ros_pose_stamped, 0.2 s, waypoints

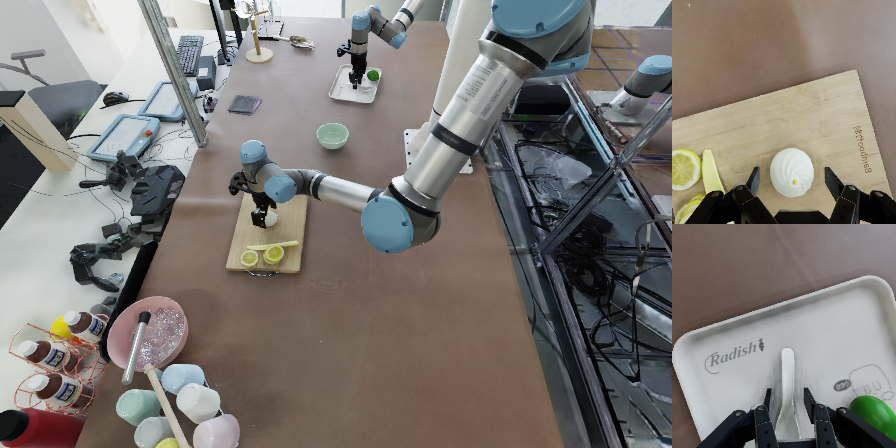R 332 -444 24, 0 0 -100, -49 -87 0, 45. L 637 400 37, 1 0 -100, -27 -96 0, 88. Camera 375 1112 1012, 2 -58 -81, -100 -4 1
right_pose: {position: {x: 0.3320, y: -0.4444, z: 0.0235}, orientation: {x: -0.968, y: 0.252, z: 0.001, w: 0.000}}
right_gripper: {position: 0.0448}
left_pose: {position: {x: 0.6374, y: 0.4001, z: 0.0368}, orientation: {x: 0.991, y: -0.136, z: 0.005, w: 0.001}}
left_gripper: {position: 0.0876}

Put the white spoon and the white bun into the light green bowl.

right_pose: {position: {x: 0.3323, y: -0.4444, z: 0.0230}, orientation: {x: -0.969, y: 0.246, z: 0.001, w: -0.001}}
right_gripper: {position: 0.0040}
left_pose: {position: {x: 0.6372, y: 0.4007, z: 0.0364}, orientation: {x: 0.991, y: -0.136, z: 0.005, w: 0.000}}
left_gripper: {position: 0.0477}
